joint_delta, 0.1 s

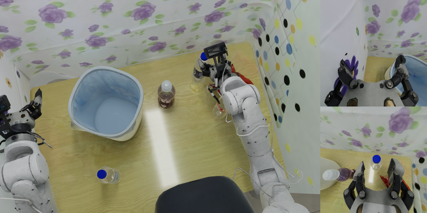R joints -60 -70 83 -105 -70 6 63, 592 -259 272, 87 9 -49, 9 -100 -1, 72. L joints 58 -61 -99 -119 63 10 -71, 549 375 460, 96 7 -28, 8 -100 1, 120. Camera 197 38 1279, 25 -7 -97, -26 -96 0

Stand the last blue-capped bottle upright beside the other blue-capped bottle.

R505500500509500499497501
